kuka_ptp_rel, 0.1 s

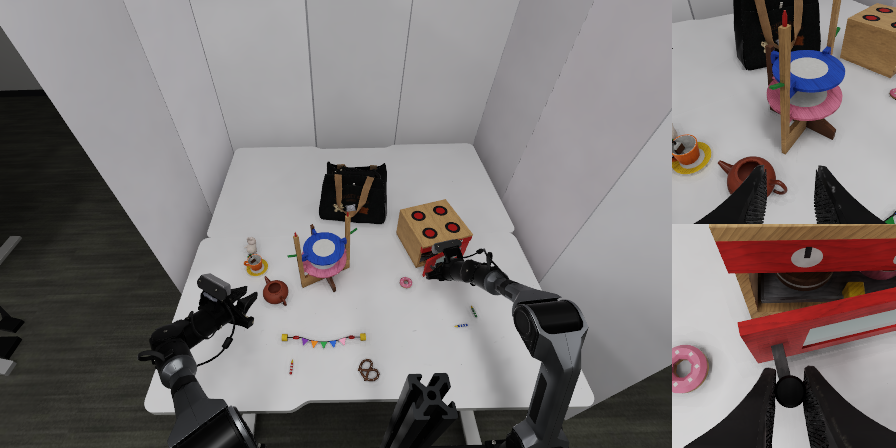R joints 3 114 -70 21 11 -29, 493 -231 83, 61 17 -78, 26 -97 0, 16. L joints 39 65 -38 -75 63 107, 303 305 255, 77 -46 -44, -51 -86 -1, 26. Camera -129 78 961, 68 1 -73, 0 -100 -2

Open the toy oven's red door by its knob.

R: PTP_REL {A1 -2.03, A2 -1.22, A3 2.44, A4 11.11, A5 0.86, A6 -13.40}
R: GRIP(0.8)
L: GRIP(26.9)
